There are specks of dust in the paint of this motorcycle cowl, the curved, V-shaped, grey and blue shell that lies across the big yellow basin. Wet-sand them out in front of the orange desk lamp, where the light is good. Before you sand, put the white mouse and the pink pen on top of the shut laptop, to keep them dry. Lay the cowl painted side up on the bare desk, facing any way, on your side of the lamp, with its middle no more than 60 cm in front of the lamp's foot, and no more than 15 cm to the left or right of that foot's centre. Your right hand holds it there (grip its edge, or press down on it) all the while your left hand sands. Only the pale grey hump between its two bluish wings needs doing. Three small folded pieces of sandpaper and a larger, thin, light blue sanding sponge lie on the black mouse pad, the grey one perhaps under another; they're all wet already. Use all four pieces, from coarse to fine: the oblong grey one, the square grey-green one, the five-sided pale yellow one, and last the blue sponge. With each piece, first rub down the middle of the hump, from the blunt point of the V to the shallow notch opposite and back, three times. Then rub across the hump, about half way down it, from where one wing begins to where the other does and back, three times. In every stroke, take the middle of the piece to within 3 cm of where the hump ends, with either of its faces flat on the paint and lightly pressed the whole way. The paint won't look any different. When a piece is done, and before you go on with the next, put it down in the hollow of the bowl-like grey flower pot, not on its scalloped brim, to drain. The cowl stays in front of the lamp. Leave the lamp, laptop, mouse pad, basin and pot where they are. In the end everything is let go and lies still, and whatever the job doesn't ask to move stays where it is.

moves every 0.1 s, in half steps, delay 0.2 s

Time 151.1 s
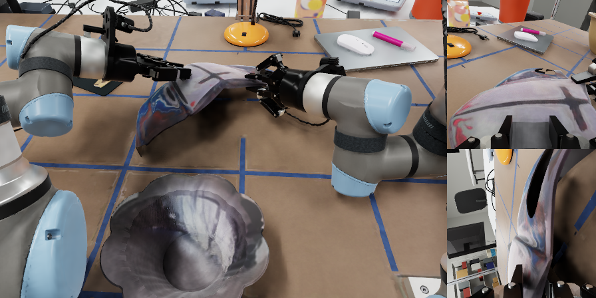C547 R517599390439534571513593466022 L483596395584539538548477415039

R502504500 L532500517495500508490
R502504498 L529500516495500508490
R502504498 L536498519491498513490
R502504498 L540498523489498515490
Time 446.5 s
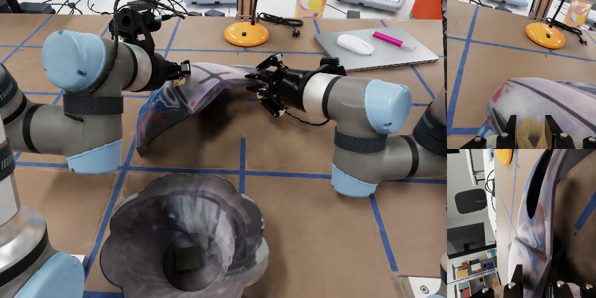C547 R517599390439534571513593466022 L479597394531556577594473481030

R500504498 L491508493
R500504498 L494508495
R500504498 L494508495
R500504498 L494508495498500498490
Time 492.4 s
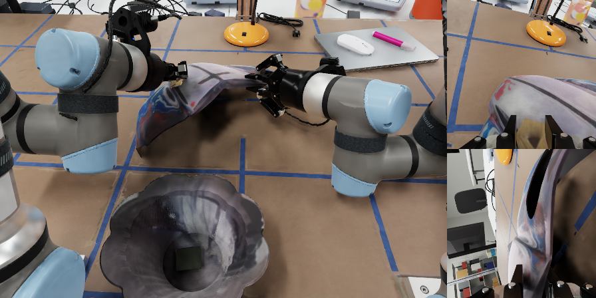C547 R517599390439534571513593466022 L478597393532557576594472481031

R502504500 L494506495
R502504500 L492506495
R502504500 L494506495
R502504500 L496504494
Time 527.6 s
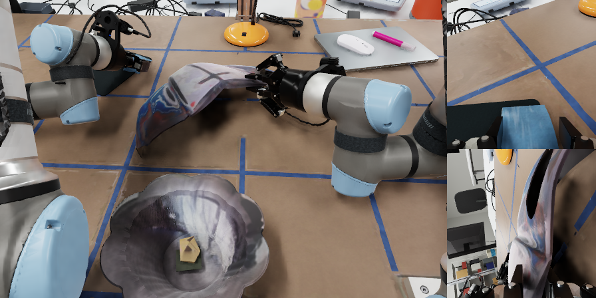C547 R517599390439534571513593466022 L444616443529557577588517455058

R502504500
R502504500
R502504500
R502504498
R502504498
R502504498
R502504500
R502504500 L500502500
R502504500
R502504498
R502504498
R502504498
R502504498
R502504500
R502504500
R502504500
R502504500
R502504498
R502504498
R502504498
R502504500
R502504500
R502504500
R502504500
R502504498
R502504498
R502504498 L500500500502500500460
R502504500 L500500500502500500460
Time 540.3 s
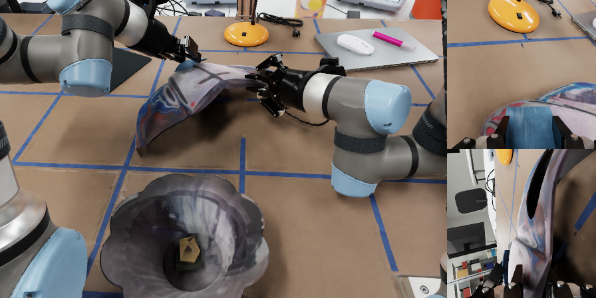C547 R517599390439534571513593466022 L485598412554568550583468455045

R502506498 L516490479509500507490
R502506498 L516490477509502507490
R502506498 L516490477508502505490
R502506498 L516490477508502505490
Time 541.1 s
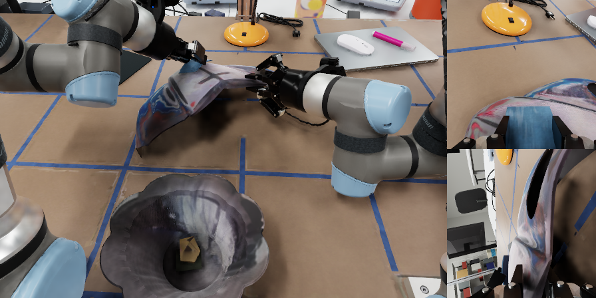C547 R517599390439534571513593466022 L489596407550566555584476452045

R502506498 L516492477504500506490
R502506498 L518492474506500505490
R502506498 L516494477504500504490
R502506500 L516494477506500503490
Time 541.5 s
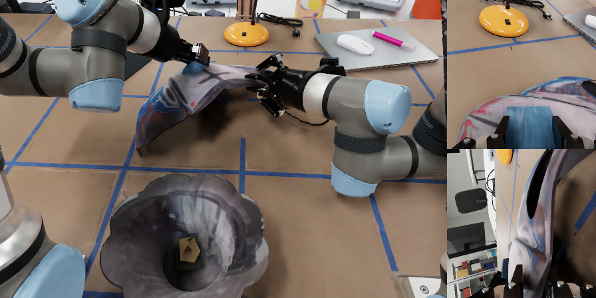C547 R517599390439534571513593466022 L491595404549566558585479452045

R502506500 L516492477506500503490
R502506500 L518492474506500503490
R502506498 L516492477504500504490
R502506498 L518492476504502504490
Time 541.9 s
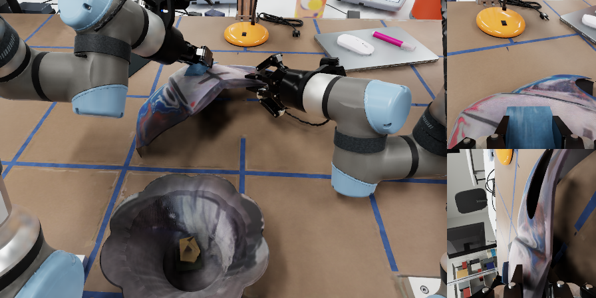C547 R517599390439534571513593466022 L493594402547565559585482451045

R502506498 L518494474
R502506498 L518494474504502504490
R502506498 L518494472
R502506500 L514494479
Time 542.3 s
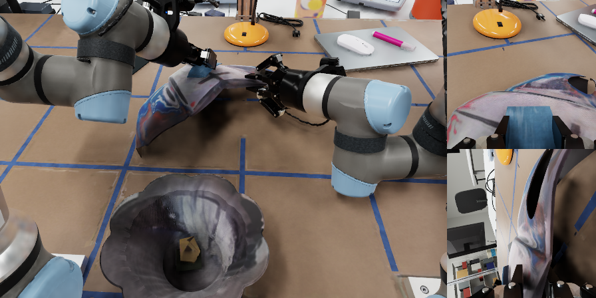C547 R517599390439534571513593466022 L495594399547565560585484451045

R502506500 L514494479504500504490
R502506500 L516494479
R502506498 L516494477
R502506498 L516494477504500504490
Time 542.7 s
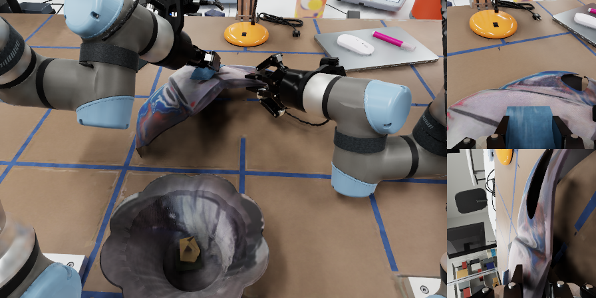C547 R517599390439534571513593466022 L496593396546564561585486450045

R502506498 L516494477506500503490
R502506498 L518494474506500505490
R502506500 L516494479506500505490
R502506498 L516494477508500505490
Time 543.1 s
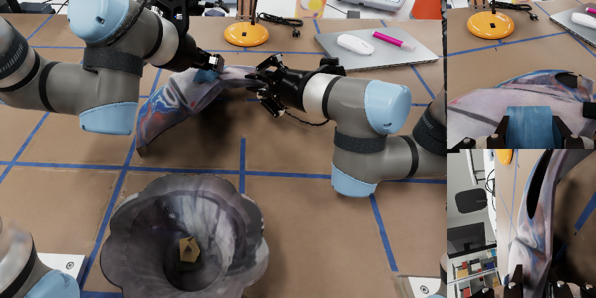C547 R517599390439534571513593466022 L498592393545564562586488450045

R502506500 L516494477509500507490
R502506498 L512494481508500505490
R502506498 L514496481508500505490
R502506498 L514498479509500507490
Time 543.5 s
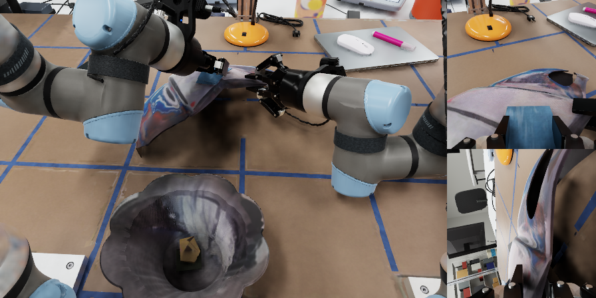C547 R517599390439534571513593466022 L501592390543563565586493449045

R502506498 L511498483508500505490
R502506500 L511500485506500505490
R502506500 L509500487506500503490
R502506498 L505500494
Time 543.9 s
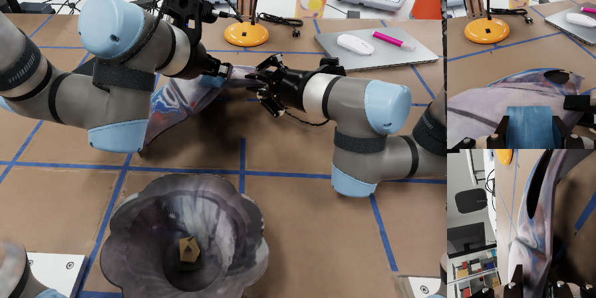C547 R517599390439534571513593466022 L502591388542561567586496449045

R502506498 L500500500
R502506498 L493500509498500500490
R502506498 L487500517496500496490
R502506498 L484502521492500495490
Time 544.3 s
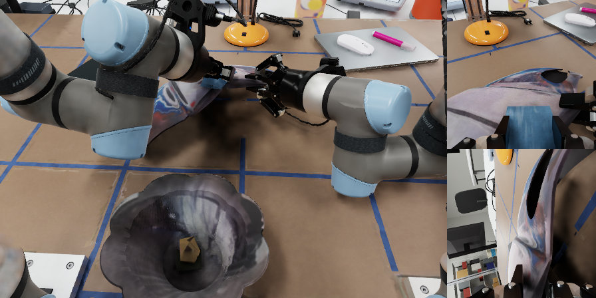C547 R517599390439534571513593466022 L503591387541560568586498449045

R502506500 L480502528492500495490
R502506500 L484500523492500495490
R502506500 L484502523492500495490
R502506498 L482502526492500495490
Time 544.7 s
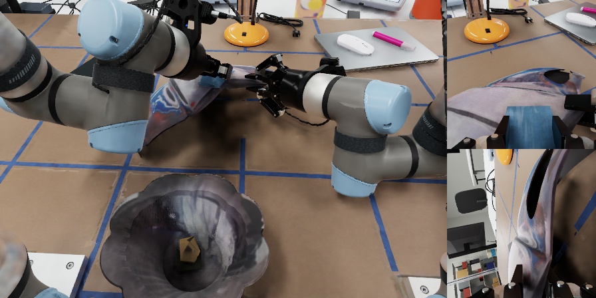C547 R517599390439534571513593466022 L501592389543562566586495449045

R502506498 L484502523494498495490
R502506498 L482502526494498497490
R502506498 L482502526494498497490
R502506498 L480504528496500496490
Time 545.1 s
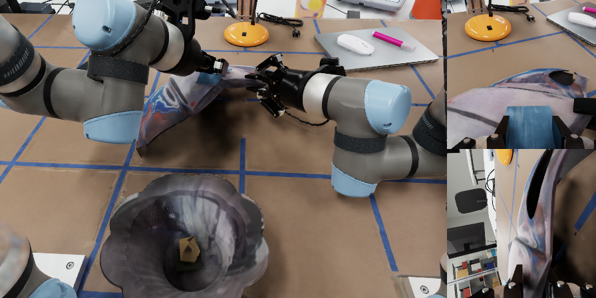C547 R517599390439534571513593466022 L500592392544563564586491449045

R502506498 L480504526
R502506500 L480504528496500496490
R502506500 L480506528
R502506498 L480506528496500496490
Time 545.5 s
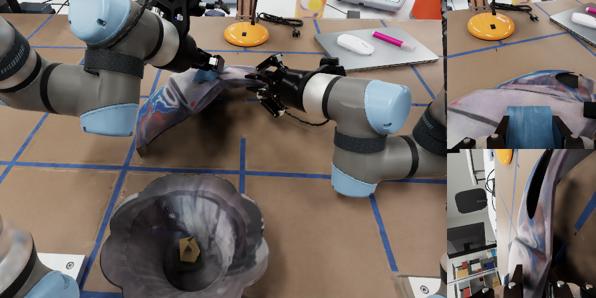C547 R517599390439534571513593466022 L498593394545563563586489450045

R502506498 L480506528
R502506498 L484504523
R502506498 L484504523496498498490
R502506500 L482504524496498496490
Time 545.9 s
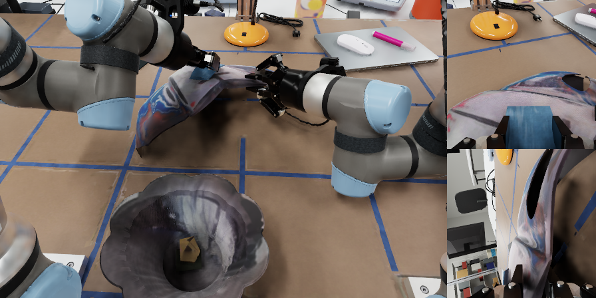C547 R517599390439534571513593466022 L496593397546564562585487450045

R502506500 L482506526494498497490
R502506500 L482506526494500497490
R502506498 L482506526494500497490
R502506498 L480508526494500497490
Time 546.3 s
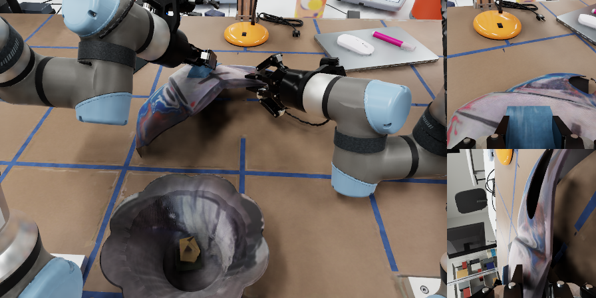C547 R517599390439534571513593466022 L494594400547564561585485450045

R502506498 L480508528494500497490
R502506498 L482506526494500497490
R502506498 L480508526494500497490
R502506498 L480508526494500497490
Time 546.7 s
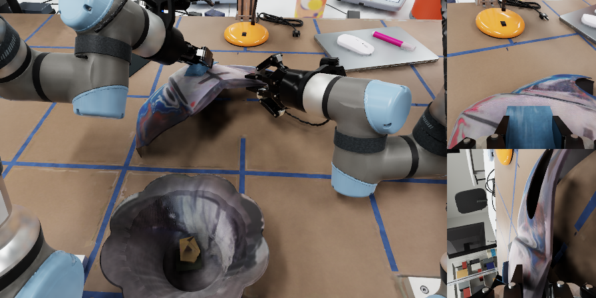C547 R517599390439534571513593466022 L492595402548565559585483451045

R502506500 L480508528494500497490
R502506500 L482506524496498496490
R502506498 L482508524494498497490
R502506498 L482508524494498495490
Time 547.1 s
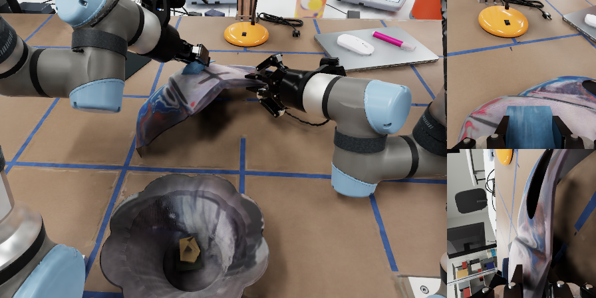C547 R517599390439534571513593466022 L490596405549566557585480451045

R502506498 L482508524494500495490
R502506498 L482508526492500495490
R502506498 L482508526491500493490
R502506500 L484508523492500495490
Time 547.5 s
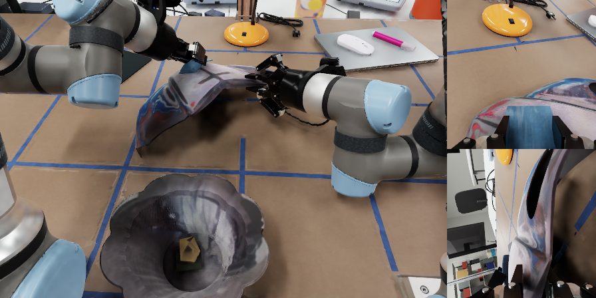C547 R517599390439534571513593466022 L488597408550566556585477452045

R502506498 L482508524489500493490
R502506500 L482510524489500493490
R502506498 L484508519489500493490
R502506498 L484508521489498493490
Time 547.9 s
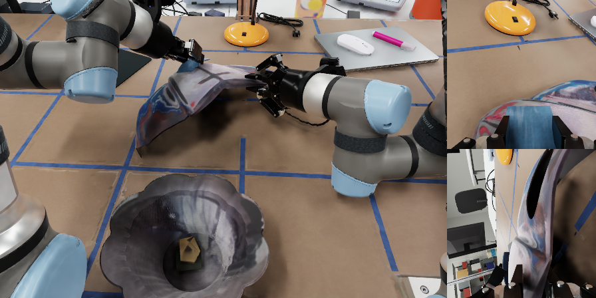C547 R517599390439534571513593466022 L487598410552567553584473453045

R502506498 L484510521487498491490
R502506498 L486508519489498493490
R502506498 L486508519487498491490
R502506500 L486508519487500491490
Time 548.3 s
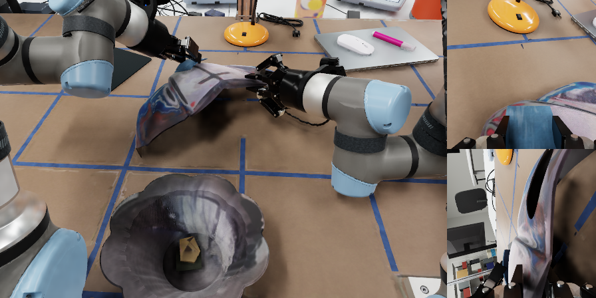C547 R517599390439534571513593466022 L485599412554568550583468454045

R502506500 L487508517489500493490
R502506498 L487508517489500491490
R502506498 L487508517489500493490
R502506498 L487508517489500491490
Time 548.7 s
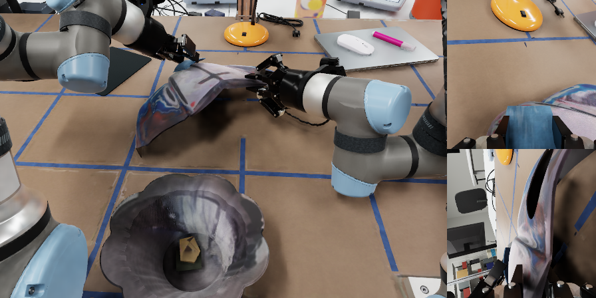C547 R517599390439534571513593466022 L484600414556568547582463456045

R502506498 L489506513492500495490
R502506498 L491506513492500495490
R502506498 L491506513492500495490
R502506498 L491508513494498495490
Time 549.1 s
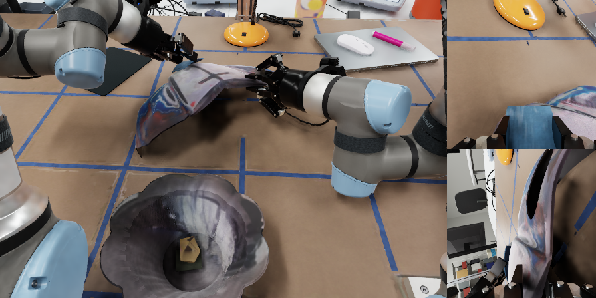C547 R517599390439534571513593466022 L483601416558568544581459458045

R502506498 L491508511494498495490
R502506500 L491506511494498495490
R502506498 L491506511494500495490
R502506498 L493506509494500497490
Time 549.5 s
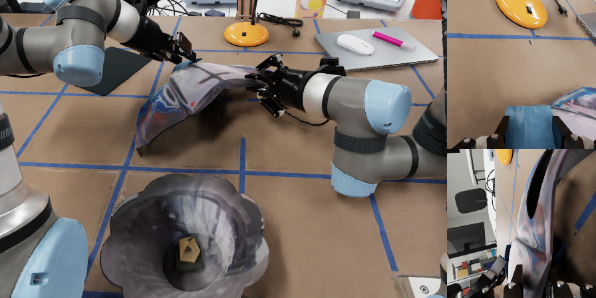C547 R517599390439534571513593466022 L482602417560568542580455459045

R502506498 L493506509494500497490
R502506498 L493504509
R502506498 L493504509
R502506498 L493504509496500496490
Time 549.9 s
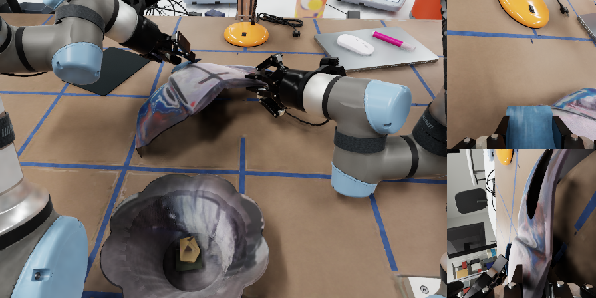C547 R517599390439534571513593466022 L481603418561568540579453460045

R502506500 L493504509
R502506500 L495504506
R502506500 L495504506496500496490
R502506498 L495504506
